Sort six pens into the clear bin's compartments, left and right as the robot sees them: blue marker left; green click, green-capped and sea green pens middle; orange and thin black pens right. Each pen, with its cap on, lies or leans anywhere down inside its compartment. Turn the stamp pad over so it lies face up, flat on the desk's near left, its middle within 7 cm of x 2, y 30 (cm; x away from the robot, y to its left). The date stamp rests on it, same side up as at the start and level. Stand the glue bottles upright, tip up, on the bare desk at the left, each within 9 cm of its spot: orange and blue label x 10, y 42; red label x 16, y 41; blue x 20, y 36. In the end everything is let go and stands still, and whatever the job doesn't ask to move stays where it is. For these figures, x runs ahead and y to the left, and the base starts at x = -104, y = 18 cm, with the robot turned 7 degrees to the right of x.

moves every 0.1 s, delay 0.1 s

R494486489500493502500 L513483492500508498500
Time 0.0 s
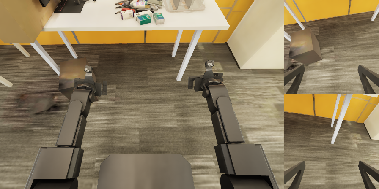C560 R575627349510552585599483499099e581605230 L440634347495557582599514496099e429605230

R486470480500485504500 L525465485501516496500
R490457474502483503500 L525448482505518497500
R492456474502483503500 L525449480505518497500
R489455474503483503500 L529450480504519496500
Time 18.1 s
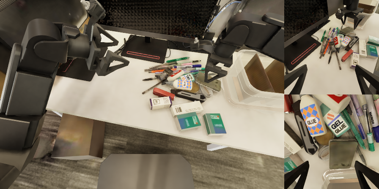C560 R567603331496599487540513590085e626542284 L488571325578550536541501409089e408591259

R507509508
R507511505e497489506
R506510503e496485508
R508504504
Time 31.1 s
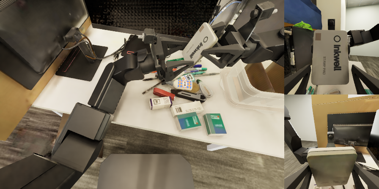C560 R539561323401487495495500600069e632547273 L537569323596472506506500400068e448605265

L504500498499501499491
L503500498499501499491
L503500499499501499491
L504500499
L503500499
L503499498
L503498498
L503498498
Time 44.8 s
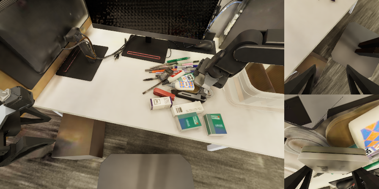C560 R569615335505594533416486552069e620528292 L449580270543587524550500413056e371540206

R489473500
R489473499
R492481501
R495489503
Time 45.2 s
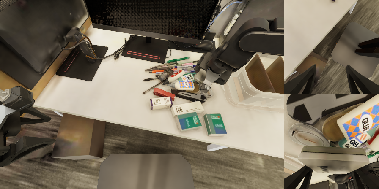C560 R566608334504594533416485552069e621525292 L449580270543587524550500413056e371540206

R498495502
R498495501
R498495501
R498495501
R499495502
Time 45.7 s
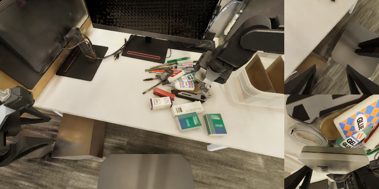C560 R565607334503594534416484551069e621525292 L449580270543587524550500413056e371540206

R500496502
R500498501
hold
hold
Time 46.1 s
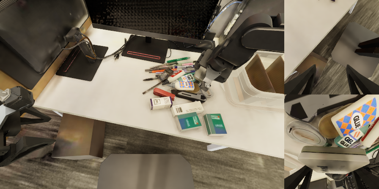C560 R565606335503594535416484551069e620524292 L449580270543587524550500413056e371540206

hold
R485490494
R469479489
R456482490501498499490
R457489492502499498490
R467497491500501498490
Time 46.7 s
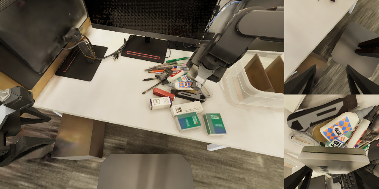C560 R552599330506593535417485553069e613523297 L449580270543587524549500413056e371540206

R471502490500502496490
R470506491500503494490
R465509489500502494490
R478506495500501496490
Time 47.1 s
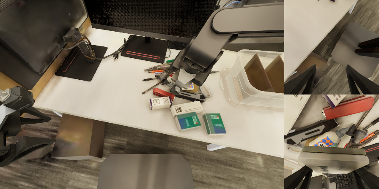C560 R540599326511593535418488557069e602522305 L449580270543587524550500413056e371540206

R481506494500501496490
R477506494501505495490
R464508490500503495490e445486518
R475506493500501496490e457481513
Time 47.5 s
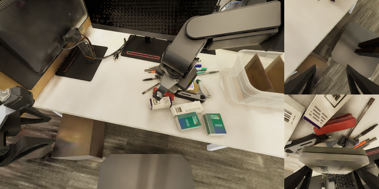C560 R529601322517592535421492560069e589522311 L449580270543587524549500413056e371540206

R483502498502501494490
R478506494500505495490
R466509490500503495490e442490507
R475508492500501496490e453486504
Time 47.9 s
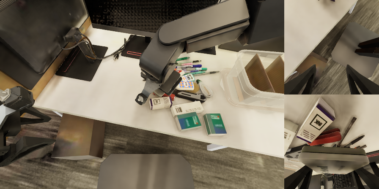C560 R518602318523591534423495564069e572517315 L449580270543587524549500413056e371540206

R481503498502501494490
R477505496501506495490
R466508492502504495490e446498497
R475508492500502497490e458495496
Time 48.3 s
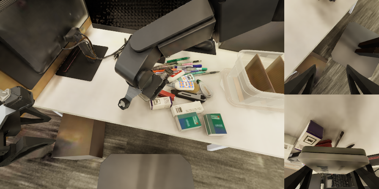C560 R505603314530590533426500567069e553514315 L449580270543587524549500413056e371540206

R480505497501501495490
R477504499502506494490
R465506495503505495490
R475507493
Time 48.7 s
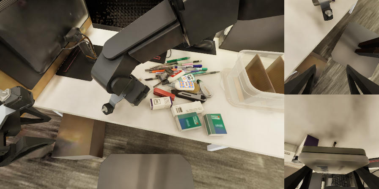C560 R497603312536587534428503570069e540513313 L449580270543587524549500413056e371540206

R493507499
R504507502e498501500
R504506502e498500500
R504504502
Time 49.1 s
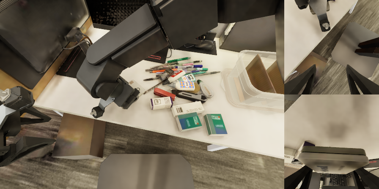C560 R492604310537587534428503570069e533514312 L449580270543587524550500413056e371540206

R502503502
R501503500
R501502500
hold
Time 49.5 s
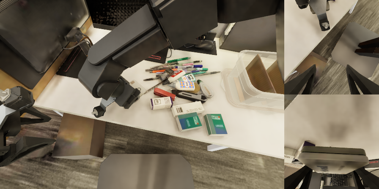C560 R493605310537586534429503570069e533514312 L449580270543587524550500413056e371540206

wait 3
R503502500500494500490
R506504500500488500490
R508505497500485499490
R508505495499485499490
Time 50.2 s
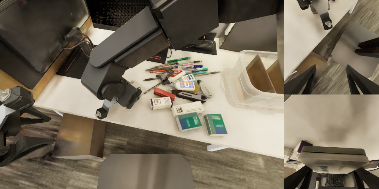C560 R493606311534586538422503563069e533514312 L449580270543587524550500413056e371540206

R505506495499485499490
R502506494499485499490
R501507493499484499490e508515504
R500508492499483499490e510519504
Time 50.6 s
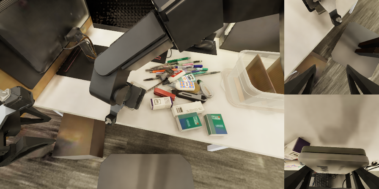C560 R495608312525584547409505540069e534515312 L449580270543587524550500413056e371540206

R498513487497485501490
R496510490499484501490
R498511491498488500490
R499512491498492500490e510524503
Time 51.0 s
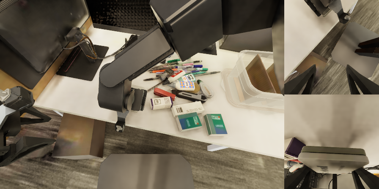C560 R494611310516585550403505523069e536521313 L449580270543587524550500413056e371540206

R499518494499495500490e512533503
R499526493497500502490
R499519498
R500510500
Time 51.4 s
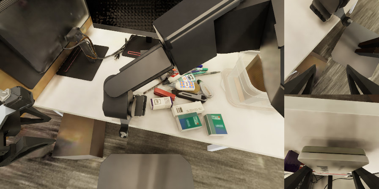C560 R493618308513586550402506517069e538530313 L449580270543587524550500413056e371540206

R500505501e506511500
R501504500e506510500
R500503498499501501516
R499499501500500501516
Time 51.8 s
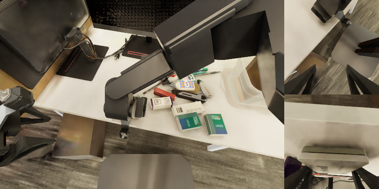C560 R494621308514586550402506517069e539533313 L449580270543587524550500413056e371540206

R499499501500500501514
hold
hold
hold
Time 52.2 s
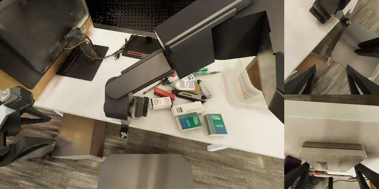C560 R494620308514586550402506517083e539533314 L449580270543587524550500413056e371540206

hold
R500486499
R500471499
R507465509498502501500
R514466521497505502500
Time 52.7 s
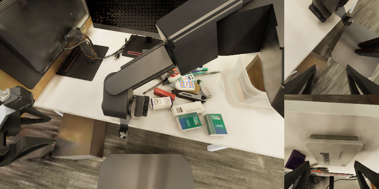C560 R494615307514587548402506518083e541529314 L449580270543587524550500413056e371540206

R521471524496508502500
R520471523496508502500
R517479521494510503460e524476501
R517489523492513503460e523485500
